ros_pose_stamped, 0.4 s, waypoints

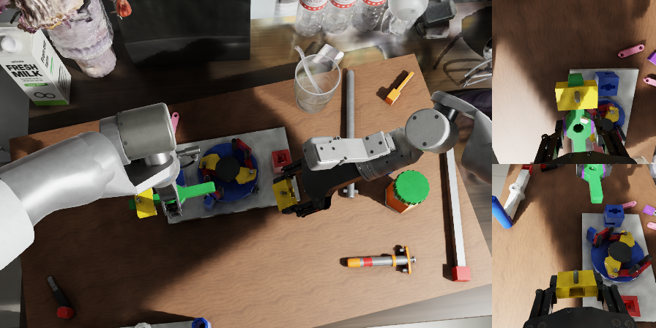R 382 -99 187, -1 82 -58, 100 3 2, 45. L 416 83 217, 0 -1 -100, 100 0 0, 39. Camera 169 19 1042, 31 -7 -95, -23 -97 0
right_pose: {position: {x: 0.3816, y: -0.0987, z: 0.1870}, orientation: {x: -0.617, y: -0.639, z: -0.325, w: 0.324}}
right_gripper: {position: 0.0449}
left_pose: {position: {x: 0.4156, y: 0.0833, z: 0.2168}, orientation: {x: 0.707, y: 0.707, z: -0.002, w: 0.003}}
left_gripper: {position: 0.0389}

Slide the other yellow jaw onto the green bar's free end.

right_pose: {position: {x: 0.4103, y: -0.0497, z: 0.2088}, orientation: {x: -0.534, y: -0.536, z: -0.463, w: 0.462}}
right_gripper: {position: 0.0333}
left_pose: {position: {x: 0.4155, y: 0.0832, z: 0.2168}, orientation: {x: 0.708, y: 0.707, z: -0.002, w: 0.003}}
left_gripper: {position: 0.0270}
